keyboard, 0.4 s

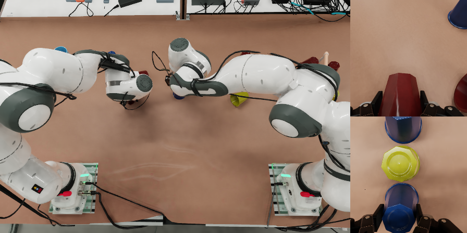R 6 989 502, 1 100 0, 99 -1 -16, 54. L -279 1023 477, -43 86 26, 52 0 86, 63. Camera 1048, -2 94 33, 100 2 0

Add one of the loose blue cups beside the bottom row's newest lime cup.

R> z33 L> x40
